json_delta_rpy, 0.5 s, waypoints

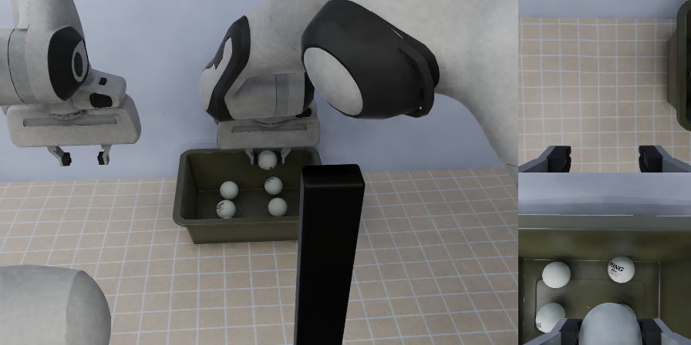R 562 3 126, 1 2 -100, 3 -100 -2, 39. L 442 320 223, 0 0 -100, 1 -100 0, 50. Camera -244 59 706, 79 -4 -61, -5 -100 0

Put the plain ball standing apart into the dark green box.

{"right": {"position": {"x": 2.4, "y": -2.7, "z": -4.4}, "rotation": {"roll": -1.0, "pitch": 1.0, "yaw": -2.0}, "grip": 0.49}, "left": {"position": {"x": 0.1, "y": 0.1, "z": 0.0}, "rotation": {"roll": -0.1, "pitch": 0.0, "yaw": 0.0}, "grip": 0.66}}
